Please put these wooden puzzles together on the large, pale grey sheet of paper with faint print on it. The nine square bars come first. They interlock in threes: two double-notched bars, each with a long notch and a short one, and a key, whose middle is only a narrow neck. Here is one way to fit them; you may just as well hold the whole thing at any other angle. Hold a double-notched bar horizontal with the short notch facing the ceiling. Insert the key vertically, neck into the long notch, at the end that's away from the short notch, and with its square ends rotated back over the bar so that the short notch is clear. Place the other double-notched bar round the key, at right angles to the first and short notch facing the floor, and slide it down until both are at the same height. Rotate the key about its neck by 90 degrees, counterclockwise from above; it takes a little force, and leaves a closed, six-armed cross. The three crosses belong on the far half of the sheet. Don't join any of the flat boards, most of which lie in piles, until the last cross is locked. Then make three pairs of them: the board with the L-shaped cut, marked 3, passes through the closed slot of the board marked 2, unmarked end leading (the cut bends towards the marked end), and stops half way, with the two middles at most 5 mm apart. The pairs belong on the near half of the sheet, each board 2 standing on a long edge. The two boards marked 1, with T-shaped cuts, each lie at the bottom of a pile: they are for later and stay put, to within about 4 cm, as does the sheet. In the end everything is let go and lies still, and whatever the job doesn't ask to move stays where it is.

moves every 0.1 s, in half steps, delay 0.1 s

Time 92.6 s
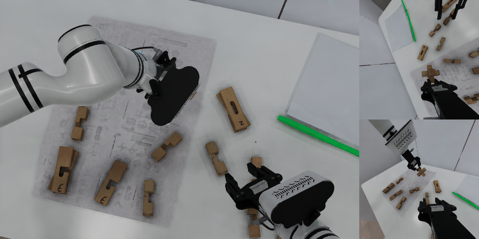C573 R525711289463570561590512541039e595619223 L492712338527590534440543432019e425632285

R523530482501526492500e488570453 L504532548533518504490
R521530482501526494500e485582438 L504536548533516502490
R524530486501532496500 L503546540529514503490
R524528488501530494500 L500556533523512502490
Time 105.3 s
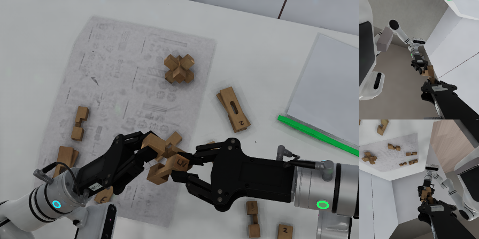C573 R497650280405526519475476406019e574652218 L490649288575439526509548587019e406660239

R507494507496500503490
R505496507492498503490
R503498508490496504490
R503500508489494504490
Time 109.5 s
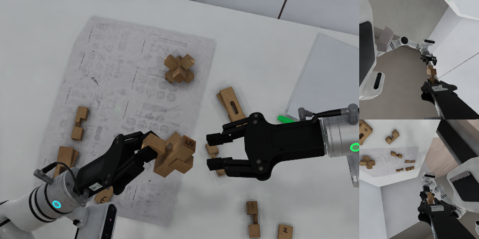C573 R508657286405530492499473404032e575633242 L490649288575439526509548587019e405660239

R512532500526482483506 L501498508497494505490
R510530500526482483500 L502498510497494505490
R510532500528482483500 L502498510495492505490
R510532500528482483500 L502498512495492507490
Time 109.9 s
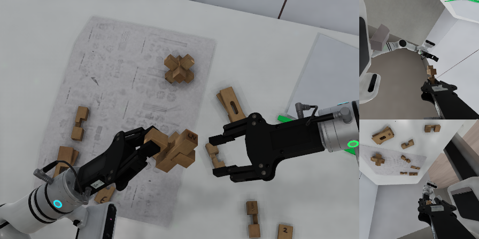C573 R510664286411543487510492401039e574628246 L491649290575442531503550586019e403660237

R508534501528480483500 L500496512495492507490e476490490
R506532501529480483500 L500496514495492507490e478490492
R507532503529482483500 L504498511495494507490
R508534501529480483500 L502498512495492505490
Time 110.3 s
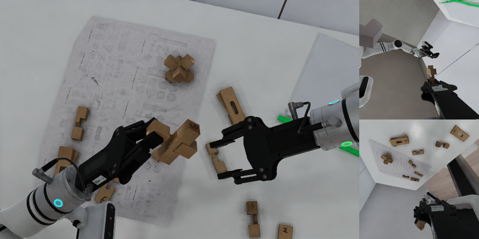C573 R512671286419556486524510403039e573627247 L491649293576447537496554584019e399658233

R508536501528480483500 L502498512495490505490
R506534501528482483500 L502496514495490507490
R506534499529482483500 L500496514495492507490
R506534499530480485500 L500496514495492505490
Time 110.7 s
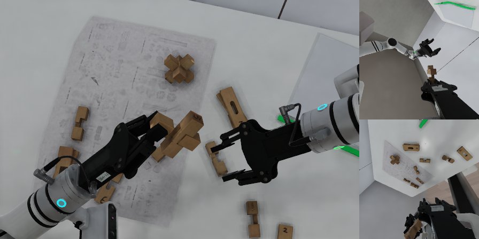C573 R514678287428569488539525411039e574629245 L492649295576452544488556582019e397657230

R504534499530480485500 L502496514495492505490
R504536499529480483500 L502496514495492507490
R502534500529480483500 L500496512495492507490
R502534500528480485500 L500496512495492505490
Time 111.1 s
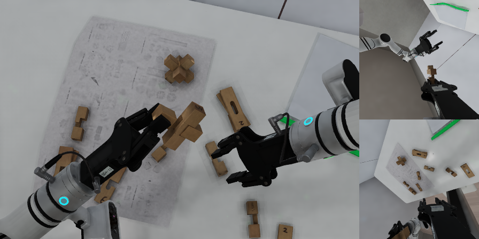C573 R515685287438579495554537425039e576632242 L493649298576458550481559579019e396656226

R502534500528480485500 L500496510496494503490
R504534499530480485500 L499496508496494503490
R502532498530480485500 L501496506
R502534498528480483500 L500496502
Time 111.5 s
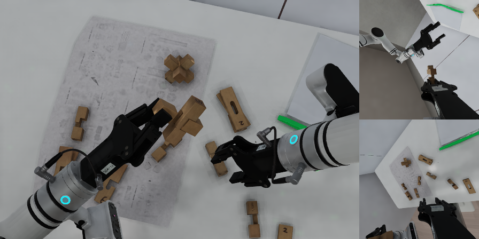C573 R517692288448585504568544442039e577636237 L493649300575462554476560576019e396656224

R502534498528478485500
R502532498530480485500
R502534500530482485500
R498532498528478485500
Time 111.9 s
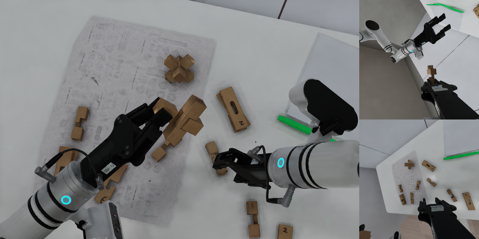C573 R518698288458589516581545462039e578640231 L493649300575462554476561576019e396656223

R500532498528480485500
R500532498528480485500
R499534496528480485500
R499534496528480485500
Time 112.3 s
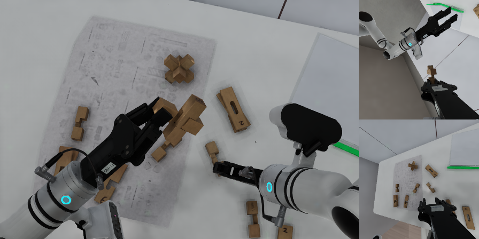C573 R520705289466589529590540483039e579645224 L493649300574462555476561576019e396656223

R497534494526480485500
R495534497526480485500
R497536496528480487500
R497536494528480487500
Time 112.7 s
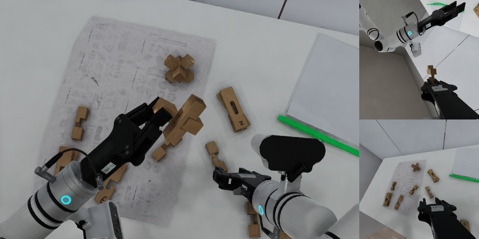C573 R521712290471585543595530504039e579649214 L493648300574462555476561576019e396656223

R497538494526482485500e499512447
R495536497526480485500e498510452
R499540496526480485500
R506542497524482486500
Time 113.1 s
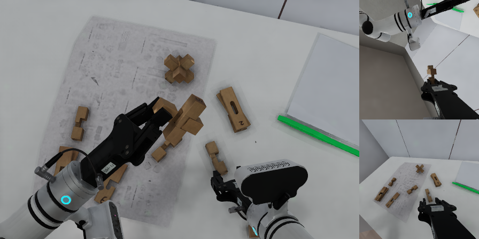C573 R521718291474578557596516523039e578652204 L493648300574461555476561576019e396656223

R499528494513490494500
R499524496511492494500
R500522502515490491500
R500526498513492492500
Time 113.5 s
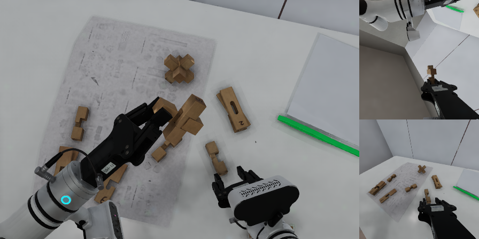C573 R521723291474572564594505533039e576653196 L493648300574461555476561576019e396656223

R500520500511494494500
R498516500504496499500
R498516502
R499514506
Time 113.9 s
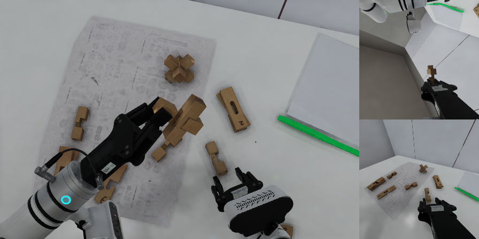C573 R521727292473569567593501537039e574655193 L493648300574461555476561576019e396656223

R497514507502500498500
R497508505
R498504502
hold
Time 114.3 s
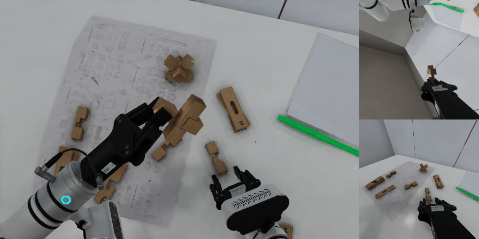C573 R520729292474569567593500537039e572656194 L493648300574461555476561576019e396656223

hold
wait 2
R497512509
R495522517
R497524517500498500500
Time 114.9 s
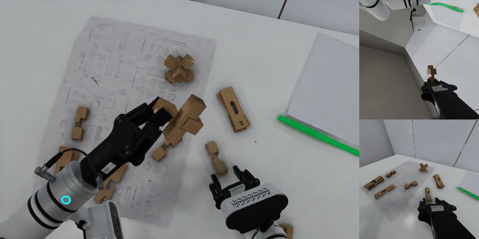C573 R520731293473569567593500537039e572656195 L493648300574461555476561576019e396656223

R498516513
R499514508
R495512507
R497514509
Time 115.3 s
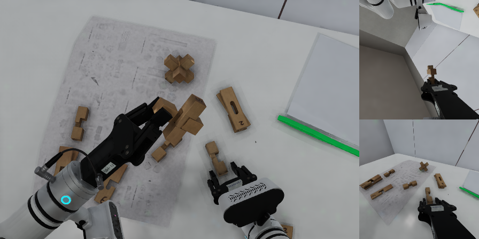C573 R519734296473569567593500538039e570657198 L493648300574461555476561576019e396656223

R499512508
R501510506
R499508506
R499504504
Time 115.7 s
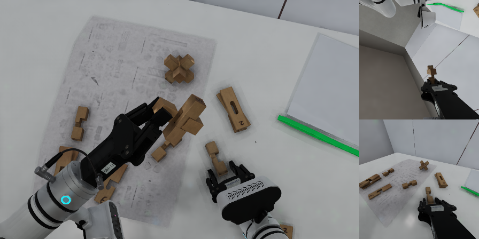C573 R519737297473569567593500538039e569658199 L493648300574461555476561576019e396656223

R499502504
R500502502500500500460
R500500502500500500460
R502500502500500500473
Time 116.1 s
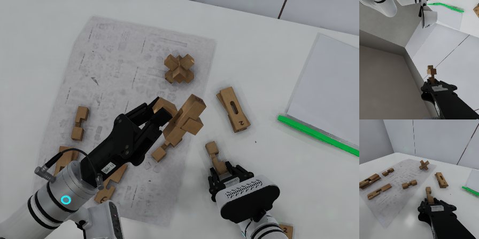C573 R519737297473569567593500538023e569658200 L493648300574461555476561576019e396656223

R502500502500500500482
R502500500500500500482
R502500500500500500482
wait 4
R498484500
R498470500
R496436503497502505490
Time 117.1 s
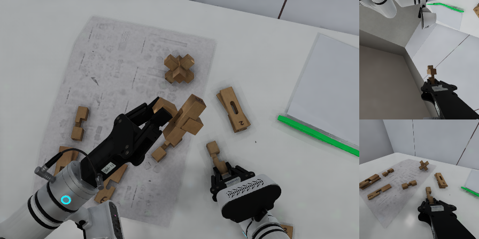C573 R519736297473569567593500538019e570657200 L493648300574461555476561576019e396656223

R497410505493506507490
R492390512490510512490
R488386512487512517490
R490382514485512519490e546452567
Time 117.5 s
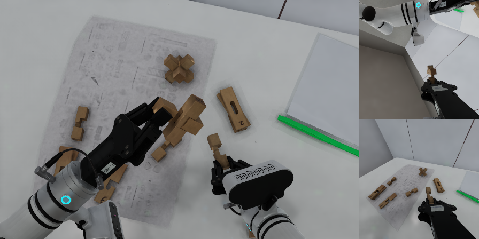C573 R518719297471572563595510531019e577652205 L493648300574461555476561576019e396656223

R490382514485514519490e543446574
R490382514486512515490
R488384512485512517490
R493384515485514519490
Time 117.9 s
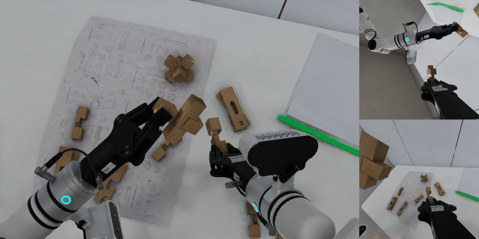C573 R515697298467576555594528518019e583643219 L493648300574461555476561576019e396656223

R497382517485516519490
R501382516485516519490
R503382516485516519490
R509386519483518519490
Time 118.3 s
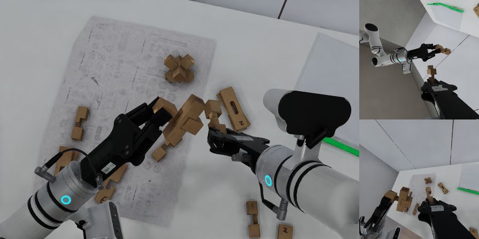C573 R513674299460578548590544503019e586631231 L493648300574461555476561576019e396656223

R509386519483518519490
R507386519485518517490
R501386516485516517490
R480412512488512514490
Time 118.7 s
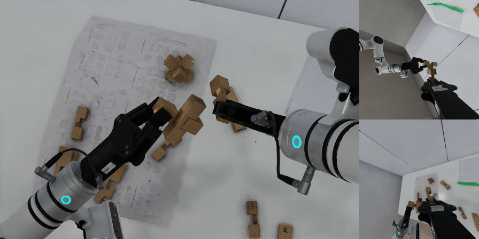C573 R513652301455578542582555485019e586617240 L493648300574461555476561576019e396656223

R465438506492510512490
R467474496495504505490
R483494495
R489506494
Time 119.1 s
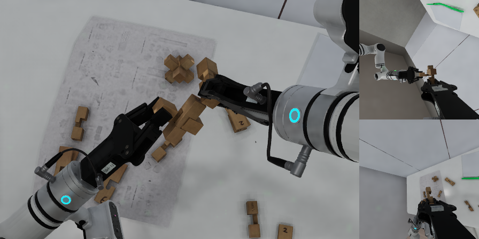C573 R508641302452577541577560478019e583609245 L493648300574461555476561576019e396656223

R488508492
R493506495
R495504497
hold
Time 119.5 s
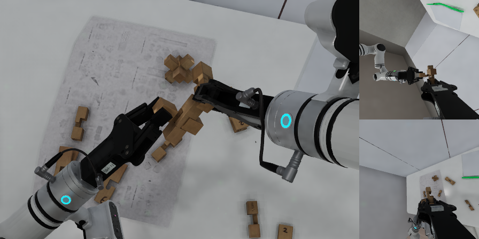C573 R506642301452578541577560478019e582609246 L493648300574461555476561576019e396656223

hold
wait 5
R493506495
R488512492
R488512488
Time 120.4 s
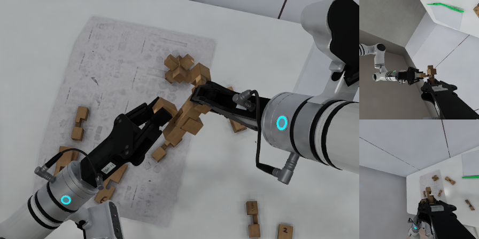C573 R505642300452578541577560478019e582610246 L493648300574461555476561576019e396656223

R492510491
R496510499
R497510505498500500490
R499508508496500501490
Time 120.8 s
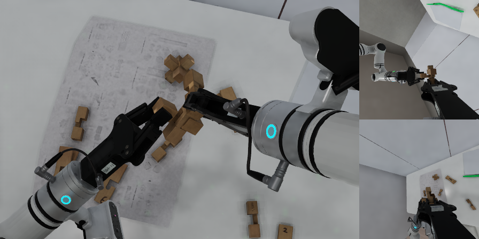C573 R503644299452578541577560478019e581611246 L493648300574461555476561576019e396656223

R500506510494498501490
R501504508492496503490
R503502508490496504490
R503500508489494504490 L502496498
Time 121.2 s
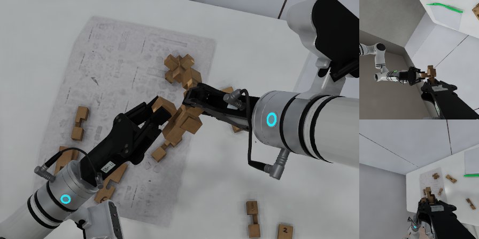C573 R503645301450579537577559478019e580611247 L493649301574462555475561575019e396656223

R503498506487492504490 L501496496
R501500506487492504490 L501496496
R501500506487494504490 L500496498
R501500504487494504490 L502496498
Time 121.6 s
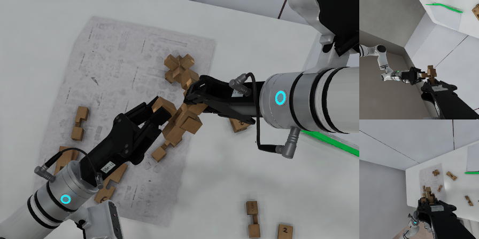C573 R503645301446580526577559478019e578610249 L493649301574462555475561575019e396656223

R501502504487492504490 L502496498
R498504502488490502490
R498504500488490500490
R499504494493490495490
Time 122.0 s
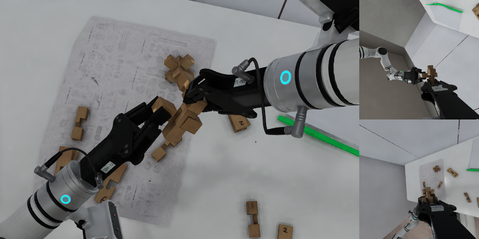C573 R503645301443581515578559479019e575607252 L493649301574462555475561575019e396656223

R502504489500490490490
R503504493503494491490
hold
R505502503 L498502502
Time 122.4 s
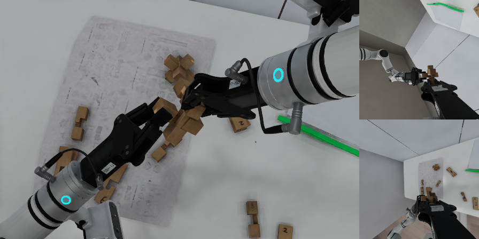C573 R502646299446583511581555483019e572605254 L493648300574461554476560576019e396656223

R505502503
R505502503
R504502501
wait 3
R499506496
R498510488500500502490
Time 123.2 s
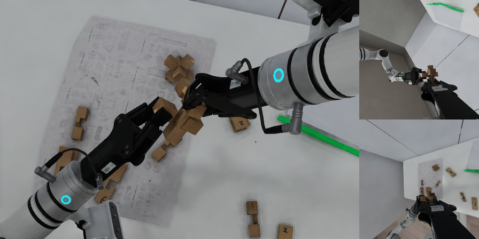C573 R503646299446584512582555482019e573605253 L493648300574461555476561576019e396656223

R494510487
R490508488
R490506490
R492506489
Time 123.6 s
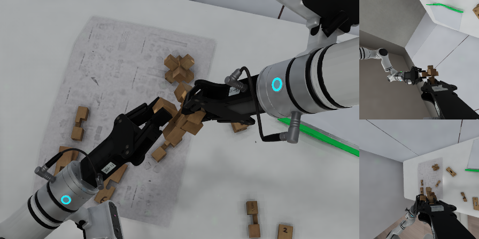C573 R502647298446583513581556482019e574607252 L493649300575462555475561576019e396656223

R493504493
R493502495
R493500497
R491498497496500503490
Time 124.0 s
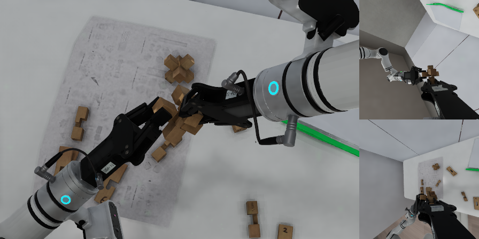C573 R502648298446583513581556482019e574608252 L493649300574462555476561576019e396656223

R493498495491500508490
R495500493490500510490
R494500491490500510490
R492500487490498510490
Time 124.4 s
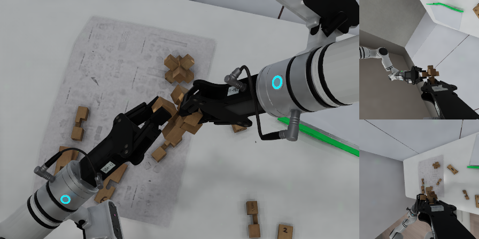C573 R502648298443582510579558479019e574608253 L493649300574462555475561576019e396656223

R489502484493496507490
R489502482497496505490
R486502480
R484504478
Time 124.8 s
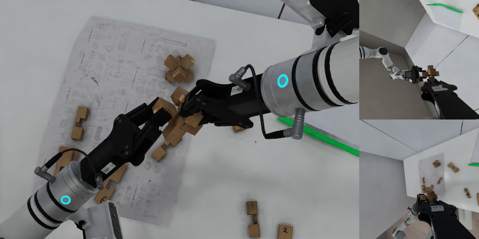C573 R502648298441580509577559477019e574610252 L493649300575462555475561576019e396656223

R482508477500496502490
R481512475504498499490
R479510473504498499490 L500494500
R477510472502498502490 L500492500
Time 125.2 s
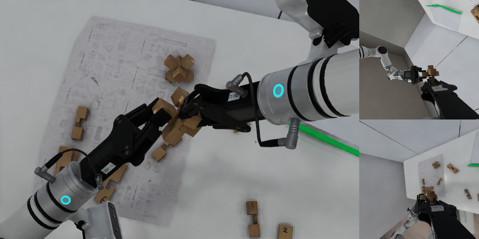C573 R501650297442581513577559477019e575612251 L493650300575463555475561575019e396656223

R480506477 L500492500
R490502488500498502490 L500494500
R492500487 L502494500
R492500487 L502494500
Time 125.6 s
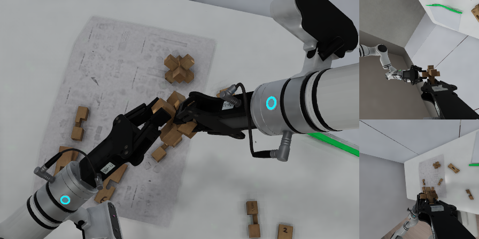C573 R500650296442580515577560477019e576613250 L493649300575462555475561575019e396656223

R492500487 L502494500
R492500487 L502494500
R492500487 L502494500
R492500487 L500494500
R492500487 L500496500
R492500489 L500496500
R492500489 L500496500
R492500487 L500496500
R492500487
R492500487
R492500487
R492500489
R492500489
R497498492494498503490
R499496496495500505490
R502494502495502507490
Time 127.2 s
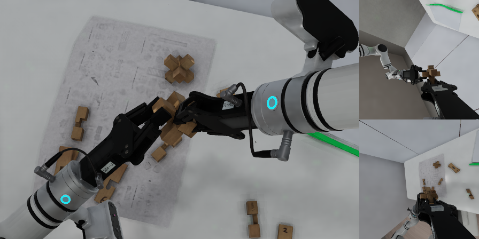C573 R500650296441579515576561476019e577613250 L493649300575462555475561576019e396656223

R502496502495502507490
R504496501493502509490
R504496499493502509490
R502496498493502509490 L500504500
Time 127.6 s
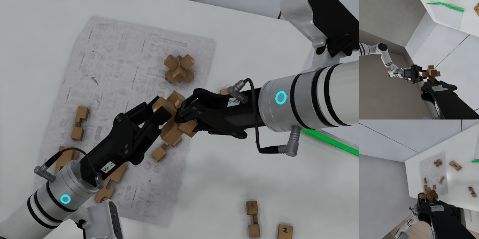C573 R500649296437577512572564474019e577614249 L493648300574461555476560576019e396656223

R501496494493498507490 L500506500
R499498494495498505490 L500506500
R497498496 L498506502
R497498496 L498506502
